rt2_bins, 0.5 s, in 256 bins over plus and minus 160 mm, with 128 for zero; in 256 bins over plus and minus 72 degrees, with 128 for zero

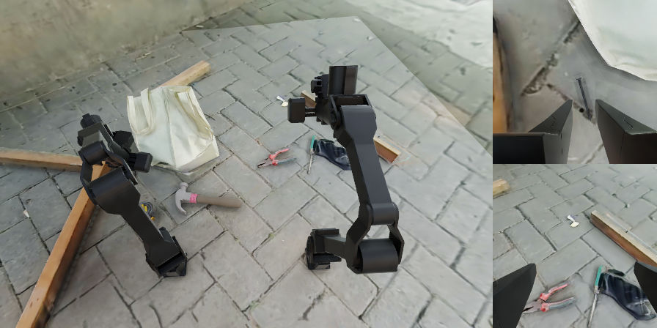R 351 -211 282, 78 0 -63, 1 -100 2, 86. L 328 385 44, 25 -3 -97, -20 -98 -3, 20. Camera -172 18 827, 53 -3 -85, -5 -100 1

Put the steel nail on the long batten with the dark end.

0 128 128 128 128 128 128 0 130 127 121 128 127 127 194
